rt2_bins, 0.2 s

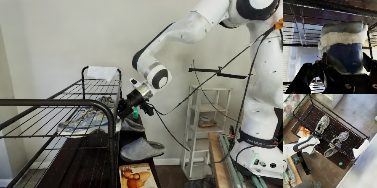R 614 185 230, 60 56 -57, -67 74 2, 72. Camera 288 682 510, 33 -90 -27, -93 -36 5

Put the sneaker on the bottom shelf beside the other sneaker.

0 130 130 127 129 127 127 160
